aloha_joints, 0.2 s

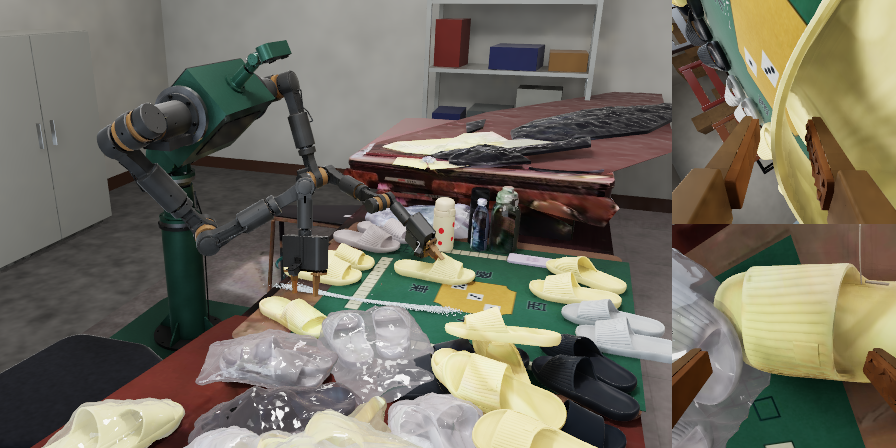R joints 164 -115 63 81 -27 -120 -44, 401 -269 104, 11 -29 -95, -91 36 -21, 72. L joints -154 -94 126 -67 -1 24 105, 685 156 67, 74 -46 -49, -19 56 -81, 22. Camera 1007 -1675 853, -32 88 -34, 94 35 0
[-2.682, -1.644, 2.196, -1.174, -0.011, 0.416, 1.826, 0.31, 2.866, -2.000, 1.095, 1.419, -0.469, -2.093, -0.768, 1.00]

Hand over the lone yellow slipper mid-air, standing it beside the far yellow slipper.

[-2.678, -1.640, 2.197, -1.183, -0.011, 0.422, 1.825, 0.31, 2.866, -2.000, 1.095, 1.419, -0.469, -2.093, -0.768, 1.00]
